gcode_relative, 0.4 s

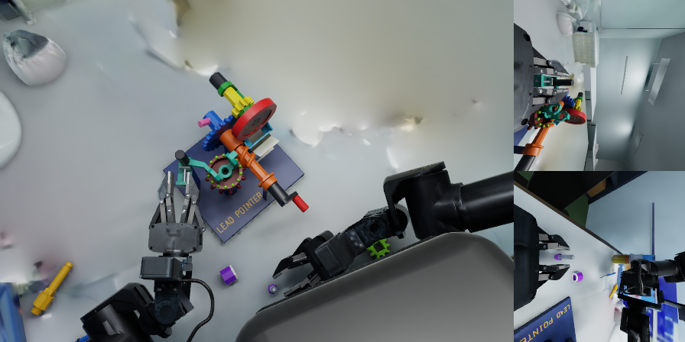R 139 -9 77, -16 85 -50, 98 19 1, 32. L 363 106 203, 93 -37 3, -38 -93 0, 26. Camera 164 42 907, 23 -9 -97, -36 -93 0

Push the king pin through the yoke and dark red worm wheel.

T1 G91 G1 X-1.9 Y6.2 Z-5.5 A0.7 B0.4 C-1.5 S31.8
T2 G91 G1 X0.0 Y0.0 Z0.0 A0.0 B0.0 C0.0 S26.3
